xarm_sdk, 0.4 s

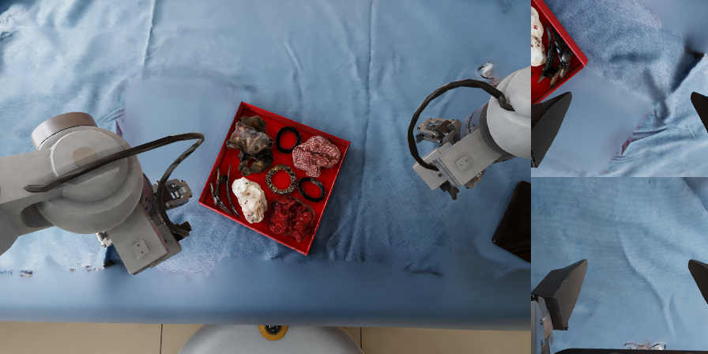R 466 -285 132, 7 0 -100, 79 62 5, 81. L 350 184 197, -4 8 -100, -53 84 9, 97. Camera 293 -7 856, 19 2 -98, 1 -100 -2
right.set_servo_cartesian([465.8, -284.9, 132.0, 177.1, 2.5, 128.0])
right.set_gripper_position(701)
left.set_servo_cartesian([350.0, 184.1, 197.2, 174.9, 0.3, -147.6])
left.set_gripper_position(838)

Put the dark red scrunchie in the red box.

finish()
